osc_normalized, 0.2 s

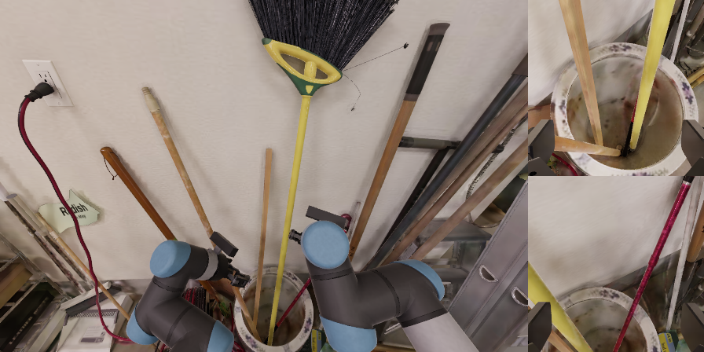R 382 -116 795, 57 -23 -79, -44 -89 -6, 85. L 379 116 668, 35 -48 -80, -72 -69 10, 85. Camera 19 72 1287, 83 -7 -56, -5 -100 4

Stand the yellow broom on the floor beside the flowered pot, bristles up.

[0.135, 0.167, 0.214, -0.127, -0.237, 0.105, -1.00, 0.107, -0.252, 0.041, -0.210, -0.160, -0.028, -1.00]
